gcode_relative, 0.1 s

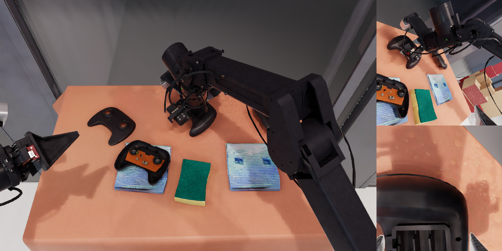R 506 -25 36, 42 -7 -91, 57 -76 32, 69. L 260 213 220, 68 -70 -24, -32 -58 75, 82. Camera -38 -1 649, 62 0 -79, 0 -100 0

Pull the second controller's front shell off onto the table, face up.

T1 G91 G1 X-0.2 Y-0.2 Z3.7 A0.0 B0.0 C0.0 S27.7
T2 G91 G1 X0.0 Y0.0 Z0.0 A0.0 B0.0 C0.0 S81.8
